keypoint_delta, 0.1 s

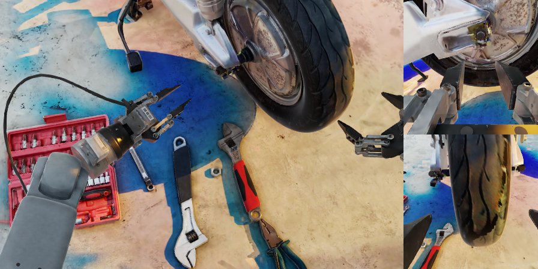R 284 846 414, -49 43 76, 84 0 54, 101. L -40 951 494, 75 13 65, 60 29 -74, 34. Camera 1191, 0 92 39, 100 0 0

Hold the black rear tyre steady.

R504497504499500499499500500 L506502512501498498509499492
